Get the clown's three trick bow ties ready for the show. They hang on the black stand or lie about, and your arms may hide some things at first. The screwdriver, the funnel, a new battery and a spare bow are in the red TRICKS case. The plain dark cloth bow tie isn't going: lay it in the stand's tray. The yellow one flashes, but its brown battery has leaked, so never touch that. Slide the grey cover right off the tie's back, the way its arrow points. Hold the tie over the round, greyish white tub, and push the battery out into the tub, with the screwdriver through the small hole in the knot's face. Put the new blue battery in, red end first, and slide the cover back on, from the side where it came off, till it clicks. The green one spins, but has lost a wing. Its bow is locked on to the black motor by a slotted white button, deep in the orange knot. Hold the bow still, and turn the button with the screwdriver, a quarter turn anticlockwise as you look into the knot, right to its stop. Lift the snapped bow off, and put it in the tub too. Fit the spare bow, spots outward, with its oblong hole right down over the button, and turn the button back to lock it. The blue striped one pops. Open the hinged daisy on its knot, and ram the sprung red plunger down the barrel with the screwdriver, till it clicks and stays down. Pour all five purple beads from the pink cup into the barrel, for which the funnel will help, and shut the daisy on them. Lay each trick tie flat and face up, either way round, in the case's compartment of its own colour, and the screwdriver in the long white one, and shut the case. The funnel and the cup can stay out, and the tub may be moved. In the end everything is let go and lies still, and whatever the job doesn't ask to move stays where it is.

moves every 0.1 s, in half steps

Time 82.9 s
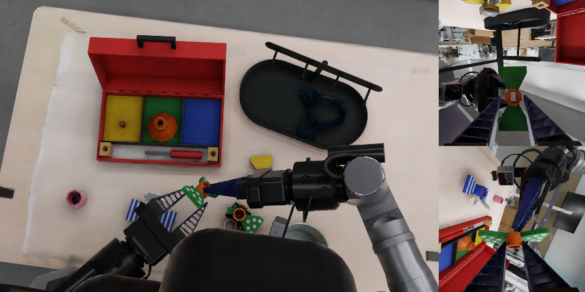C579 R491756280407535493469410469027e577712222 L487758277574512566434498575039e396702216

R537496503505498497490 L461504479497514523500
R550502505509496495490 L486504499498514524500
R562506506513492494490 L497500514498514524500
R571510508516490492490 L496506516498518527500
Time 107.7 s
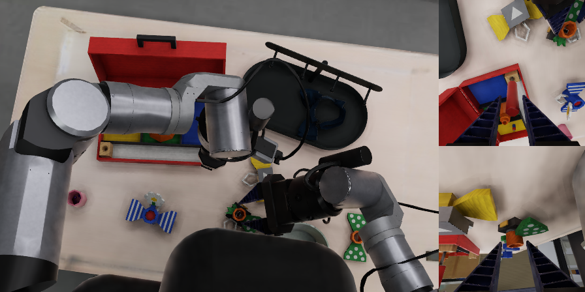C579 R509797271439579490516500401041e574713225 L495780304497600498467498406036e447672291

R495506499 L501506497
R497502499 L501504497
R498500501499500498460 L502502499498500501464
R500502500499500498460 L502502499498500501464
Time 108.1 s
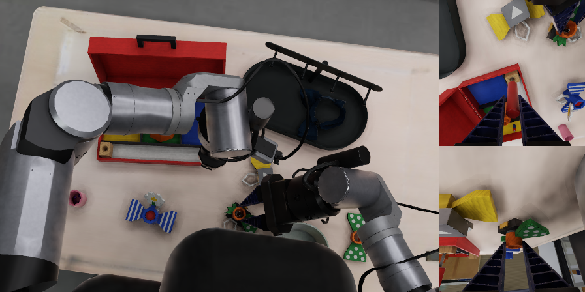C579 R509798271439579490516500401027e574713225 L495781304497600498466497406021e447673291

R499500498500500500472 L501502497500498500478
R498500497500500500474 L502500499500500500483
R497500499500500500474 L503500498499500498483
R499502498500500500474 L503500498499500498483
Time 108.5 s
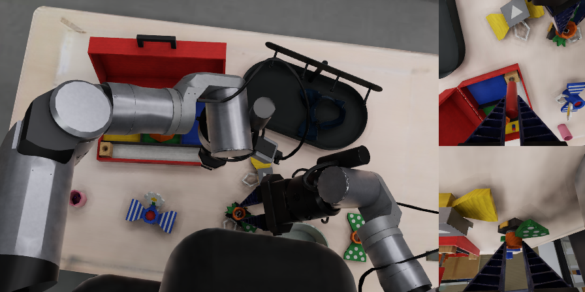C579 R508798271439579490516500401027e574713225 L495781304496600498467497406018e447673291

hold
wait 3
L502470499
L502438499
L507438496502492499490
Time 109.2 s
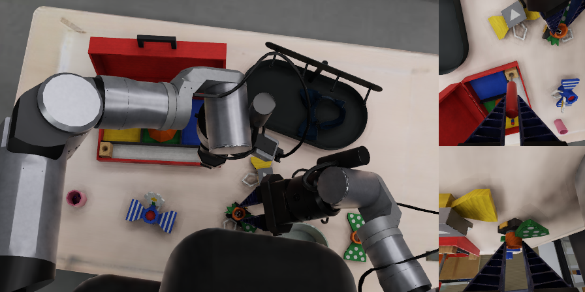C579 R508798271439579490516500401027e574713225 L495774304497600498469497405018e446669292

L508454490503484501490
L507476481501474502490
L510488482503466501490
L509496480503464501490
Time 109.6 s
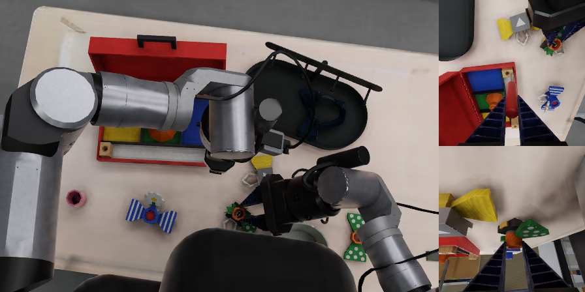C579 R508798271439579490516500401027e574713225 L496769300497600498490498400018e445666293

L513498478503466501490e502514496
L511498477503466501490e502518496
L512498474501464502490
L511498477501464502490
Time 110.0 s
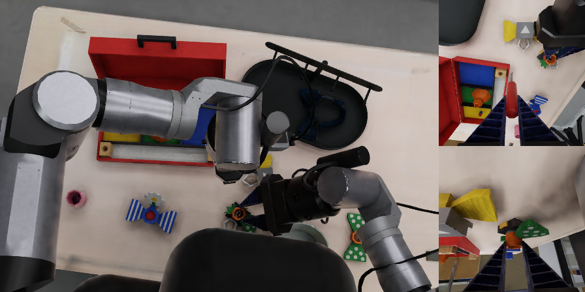C579 R508798271439579490516500401027e574713225 L498769296497600499518500402018e446669292

L513498478503464501490
L510498478503464501490
L511498477501466502490
L510498478501466502490
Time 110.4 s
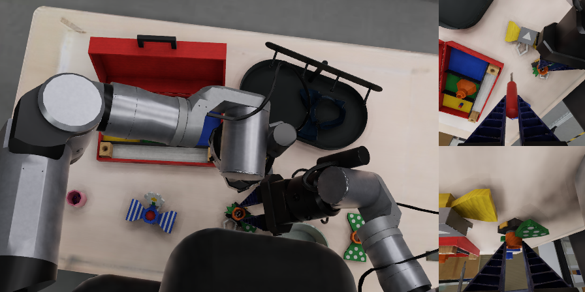C579 R508798271439579490516500401027e574713225 L501768291496600499544501410018e447670292

L510498478503464501490
L510498478503464501490e499518494
L511498477503464501490e500520493
L513498476502464499490
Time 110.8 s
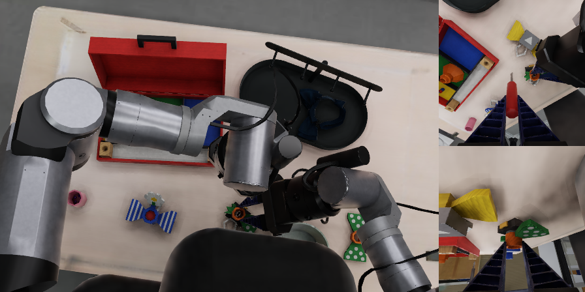C579 R508798271439579490516500401027e574713225 L503768287496600500568503426018e448673291

L511496477502464499490
L511496477501464502490
L511498477501466502490
L513498478503466501490
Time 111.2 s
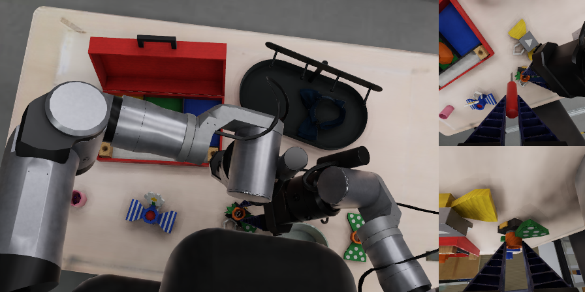C579 R508798271439579490516500401027e574713225 L505767282495600500585504448018e449675290

L510498478503464501490
L511498477503464501490
L510498478503464501490e503524489
L511498477503464501490e503524489
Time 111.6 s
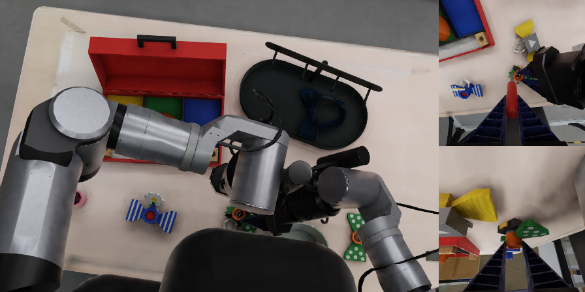C579 R508798271439579490516500401027e574713225 L507767278495600500596505474018e450678289

L512498474500464500490
L511496479500468500490
L509498485503472501490
L508498486503478501490
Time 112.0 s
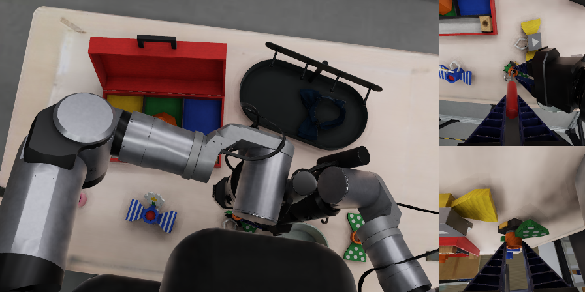C579 R508798271439579490516500401027e574713225 L509766274494600500600506497018e451680288

L504498491500490500490
L504500495500492500490
L505500492503486501490
L505500490503484501490
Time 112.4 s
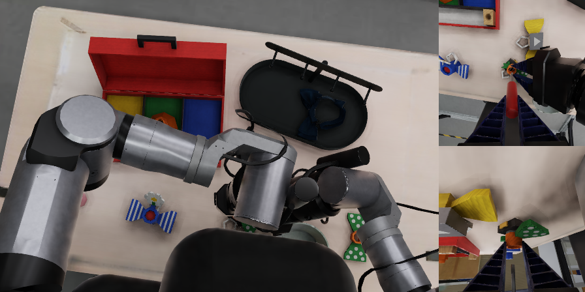C579 R508798271439579490516500401027e574713225 L509766272494600500600506507018e451681287

L505498490500484500490
L505498492500488500490
L502498496
hold
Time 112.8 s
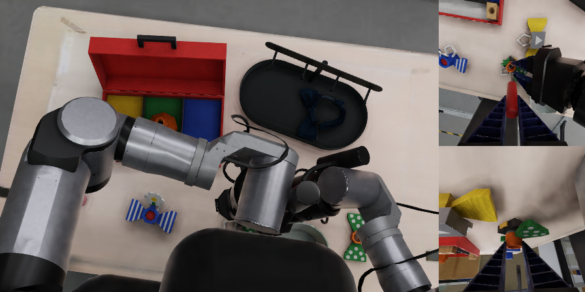C579 R508798271439579490516500401027e574713225 L510766271494600499599506513018e452682286

hold
hold
L499504503
L499508503
L498512501500498500490
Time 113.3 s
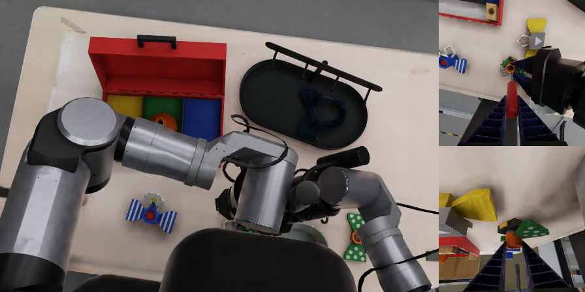C579 R508798271439579490516500401027e574713225 L510767271494600499599506514018e452682286

L497512502
L497512502
L496512505498500501490
L495512503
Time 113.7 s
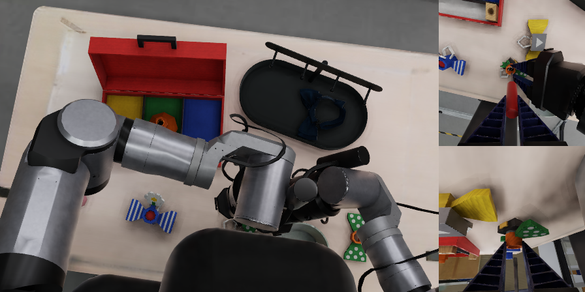C579 R508798271439579490516500401027e574713225 L510769272494600499599506514018e451683286

L497512502
L497512502498498501490
L497512502
L496512500
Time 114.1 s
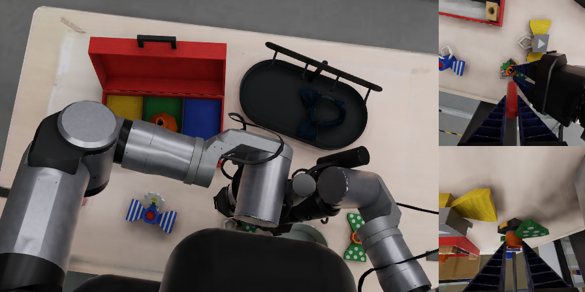C579 R508798271439579490516500401027e574713225 L509771272494600498599506515018e451684286

L497512499
L498510501
L498510501
L498512501
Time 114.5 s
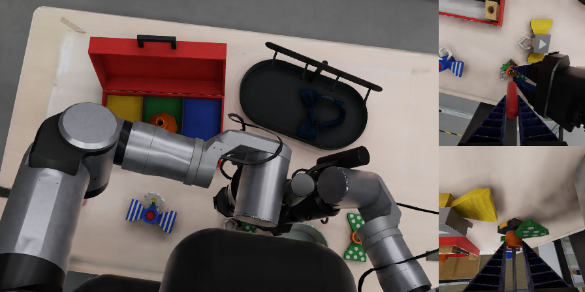C579 R508798271439579490516500401027e574713225 L509773272494600498599506515018e451685285

L497512499
L497510499
L497512499
L498512501
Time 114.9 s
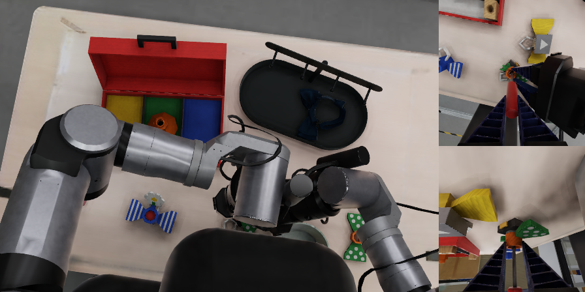C579 R508798271439579490516500401027e574713225 L509775272494600498599506515018e451686285

L498512501
L498512501
L497512499
L498508501
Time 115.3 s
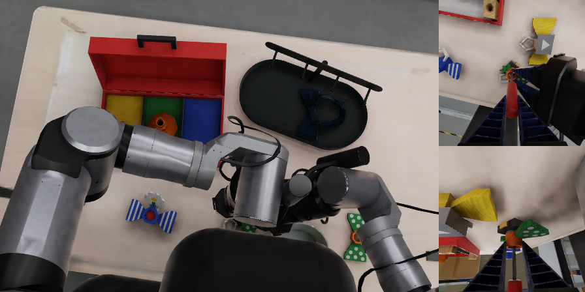C579 R508798271439579490516500401027e574713225 L509776272494600497599506515018e451687284

L500506500
L500500500
hold
L500498500
hold
L500500500503464501490
L500500500504426502490
L500500500504416502490
